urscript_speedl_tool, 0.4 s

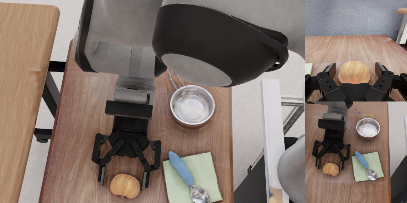R -60 771 202, -12 29 -95, -99 -1 12, 76. Camera 792, 0 89 45, 100 0 0

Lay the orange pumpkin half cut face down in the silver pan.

speedl(in_tool([0.083, 0.005, -0.024, 0.20, -0.15, -0.22]), a=5)
rq_move(28)
